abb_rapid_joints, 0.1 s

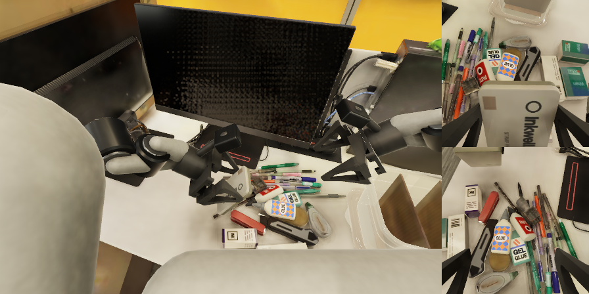R joints -61 95 -75 -128 40 -1 -48, 357 -156 189, 8 73 -68, 99 -11 0, 79. L joints -45 82 -67 -141 37 11 -36, 322 27 158, -4 -80 -59, -100 0 7, 69. Torso joints 560. Base. Camera 61 60 538, 69 0 -72, 0 -100 0
T_ROB_R: MoveAbsJ [-61.2,94.9,-74.8,-128.3,39.9,-1.3,-48.4], vmax, fine, tool0;
T_ROB_R: g_MoveTo 78.5;
T_ROB_L: MoveAbsJ [-44.5,81.6,-66.7,-140.8,36.6,11.2,-36.4], vmax, fine, tool0;
T_ROB_L: g_MoveTo 68.6;
Set_torso [560.0];
Set_base [0.0,0.0,0.0];

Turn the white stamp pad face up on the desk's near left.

T_ROB_R: MoveAbsJ [-64.1,95.3,-73.5,-129.4,36.6,6.2,-50.4], vmax, fine, tool0;
T_ROB_L: MoveAbsJ [-47.6,81.7,-67.9,-143.5,34.5,20.9,-35.4], vmax, fine, tool0;
T_ROB_L: g_MoveTo 62.6;
